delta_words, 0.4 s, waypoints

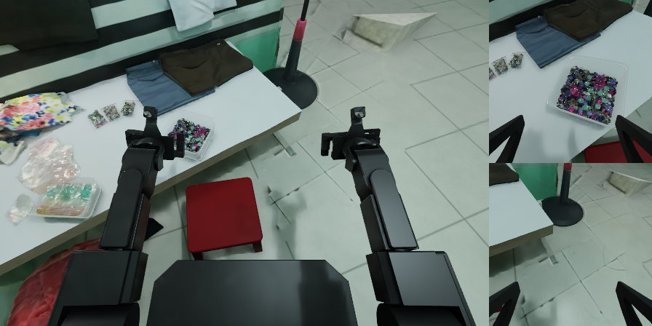R 289 508 392, 7 52 85, 99 -14 0, 99. L -239 512 389, -8 55 83, 99 13 1, 99. Base. Camera 699, 0 86 50, 100 0 0

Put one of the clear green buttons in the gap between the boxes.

R right 0 tipaway 0 close 1 L right 7 away 17 tipnear 10 cw 6 tipleft 1 close 18
